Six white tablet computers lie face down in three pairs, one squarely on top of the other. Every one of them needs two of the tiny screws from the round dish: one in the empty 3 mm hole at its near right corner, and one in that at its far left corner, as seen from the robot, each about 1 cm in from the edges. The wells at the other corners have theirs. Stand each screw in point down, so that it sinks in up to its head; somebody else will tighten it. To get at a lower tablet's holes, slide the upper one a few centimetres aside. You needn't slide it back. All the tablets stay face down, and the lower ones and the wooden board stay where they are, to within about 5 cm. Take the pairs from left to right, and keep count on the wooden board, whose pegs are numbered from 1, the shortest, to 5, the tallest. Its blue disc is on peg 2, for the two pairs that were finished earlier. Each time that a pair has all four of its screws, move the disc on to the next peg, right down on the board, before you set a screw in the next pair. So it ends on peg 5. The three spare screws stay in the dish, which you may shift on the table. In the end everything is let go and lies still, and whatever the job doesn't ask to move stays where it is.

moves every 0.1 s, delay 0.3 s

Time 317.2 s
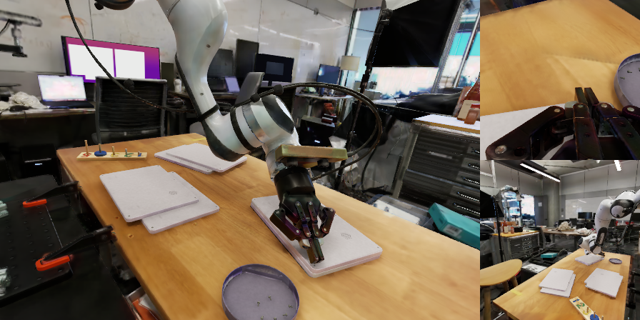C520 R541572331518552416402499478002e444455376

hold
R500501500498500500498
hold
R500501500498500500498
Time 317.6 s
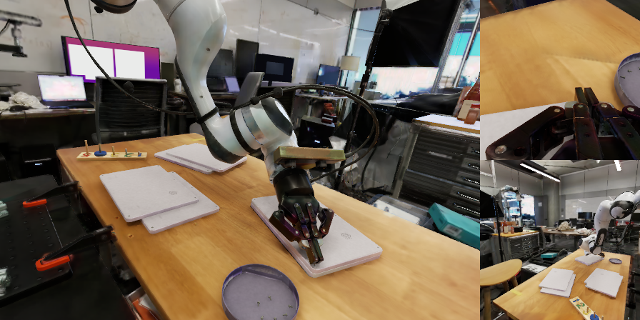C520 R541572332519550415402500478002e444456377

R500501500498500499498
R500501500
R500502500498500499497
R500501500497500500497
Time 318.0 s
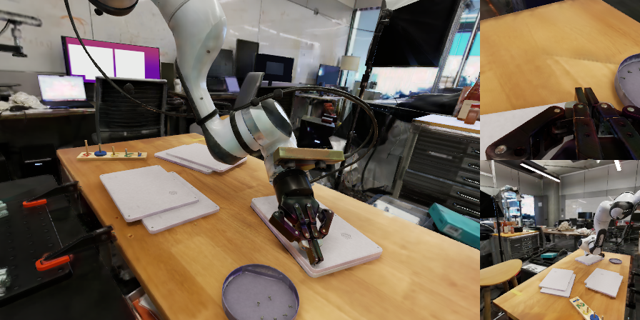C520 R541572332519549415402499478002e444457378

R500501500
hold
R500501500498500500497
R500502500
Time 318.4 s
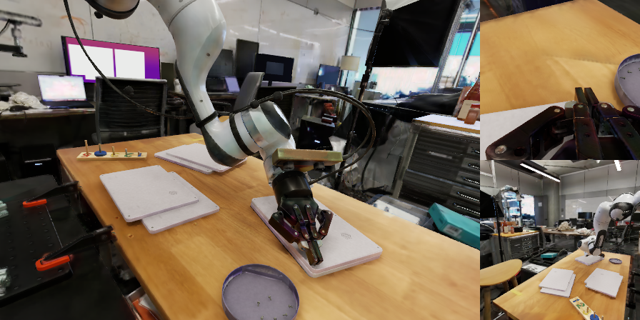C520 R541573332519546413402499478002e444458379

R500502500498500499497
R500503500
R499503500
R499501500
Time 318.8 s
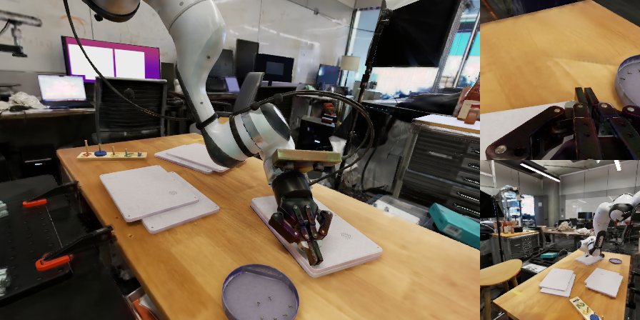C520 R541573332519545413402499478002e444460379

hold
hold
hold
R499501500500500500527
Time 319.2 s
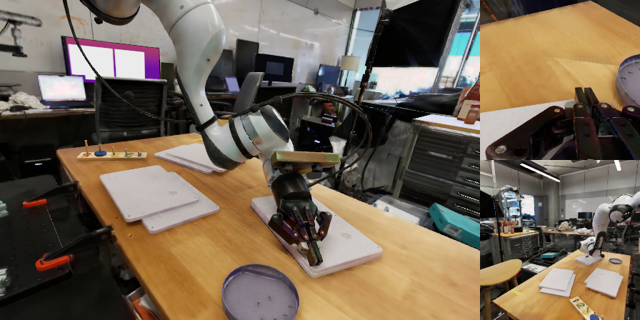C520 R541573332520544412402500478002e444461380

R499501500500500500527
R499501500500500500525
R500501500500500500516
R500501501500500500507
hold
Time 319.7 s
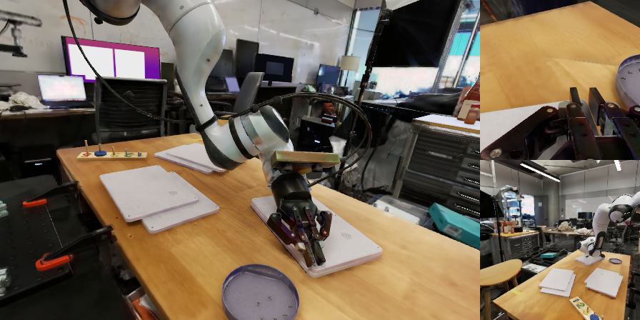C520 R541573332520543412402500478022e444461380

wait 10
R500496500
R500491500
R500485500
R499479499
R497474496505506502500
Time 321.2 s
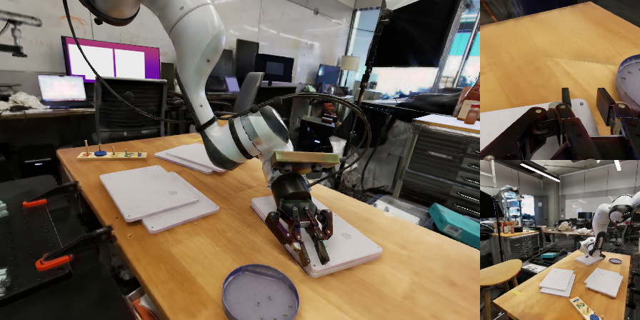C520 R541573332520543412402500478029e443461380

R494470494509511503500
R491473491516518504500
R490478490522524505500
R489485489527529504478
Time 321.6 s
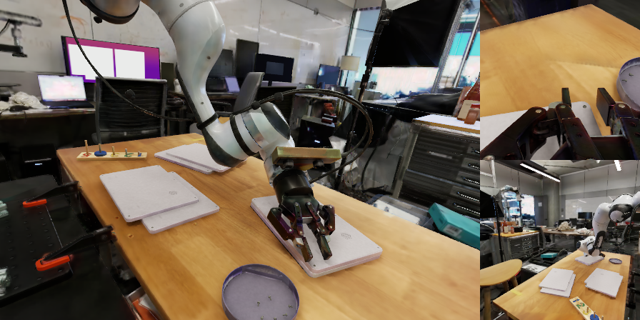C520 R542569332518544412402502481029e444458378

R489490490529531502478
R489494491530531500481
R489497493529531498491
R488499495529532496500
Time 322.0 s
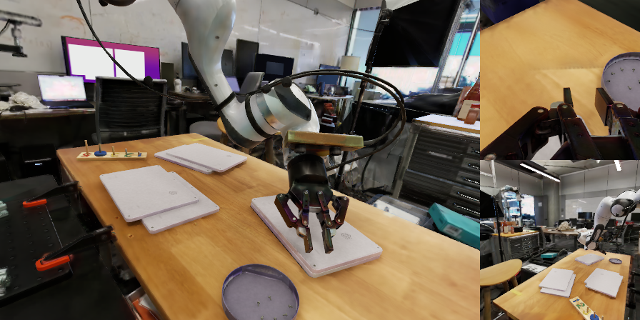C520 R540565329496561421400503507017e447452370

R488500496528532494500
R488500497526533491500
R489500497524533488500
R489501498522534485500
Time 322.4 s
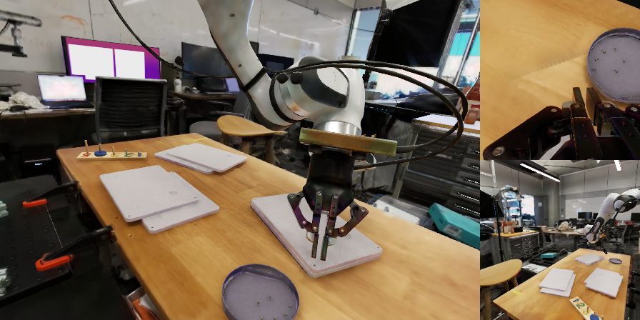C520 R538566325478580445408502540007e452447358

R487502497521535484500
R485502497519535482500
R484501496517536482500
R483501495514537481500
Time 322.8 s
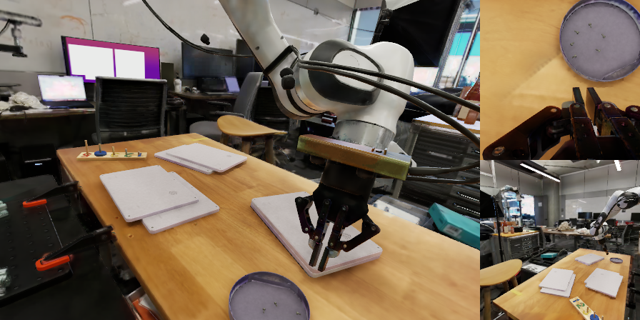C520 R537568323475592471427502568007e453442349

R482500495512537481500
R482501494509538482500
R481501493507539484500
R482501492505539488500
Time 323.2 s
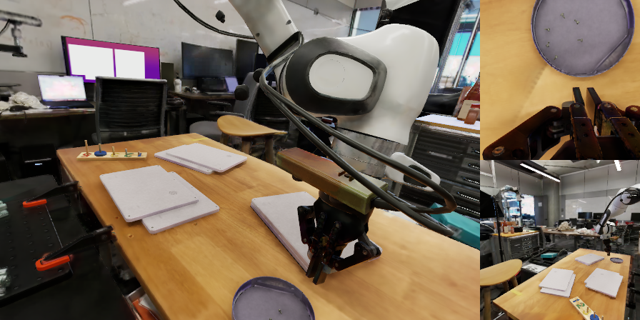C520 R536571320486599491456502590007e451437343

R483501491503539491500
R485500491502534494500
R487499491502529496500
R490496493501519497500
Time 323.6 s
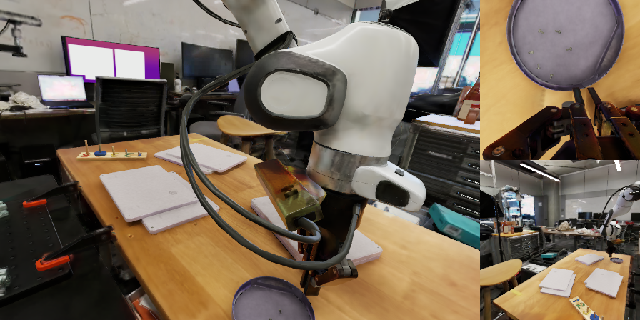C520 R533574318496600498494502600007e449433342

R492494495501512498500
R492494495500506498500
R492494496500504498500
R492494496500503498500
